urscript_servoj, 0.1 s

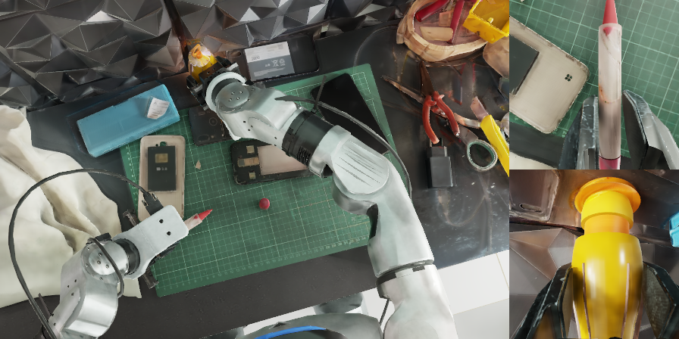R joints -83 -16 73 50 -83 -30 24, 449 4 58, 68 21 -70, -31 95 -1, 44. L joints -21 70 -18 -43 -27 63 -50, 208 124 40, 15 -47 -87, -95 -30 0, 15. Camera 145 5 822, 16 -5 -99, -27 -96 0
servoj([-1.4546, -0.2846, 1.2711, 0.8684, -1.4492, -0.5239, 0.4106]) # right
rq_move(120) # right
servoj([-0.3743, 1.2200, -0.3226, -0.7526, -0.4747, 1.1065, -0.8748]) # left
rq_move(209) # left

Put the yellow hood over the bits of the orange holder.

servoj([-1.4339, -0.2775, 1.2788, 0.8749, -1.4606, -0.5036, 0.4026]) # right
rq_move(139) # right
rq_move(255) # left
